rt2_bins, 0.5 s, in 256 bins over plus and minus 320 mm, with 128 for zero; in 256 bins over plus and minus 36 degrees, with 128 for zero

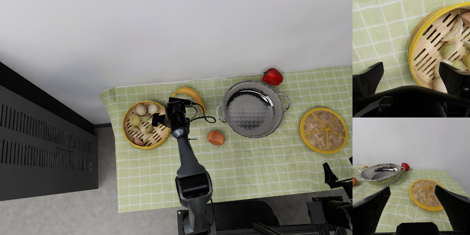R 184 -274 171, 97 12 -23, 13 -99 3, 100. L 405 359 100, 0 9 -100, 20 98 9, 100. Camera 179 356 1058, 26 -3 -97, -9 -100 0

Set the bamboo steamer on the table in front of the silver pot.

0 128 128 128 128 128 128 0 128 128 124 128 128 128 102
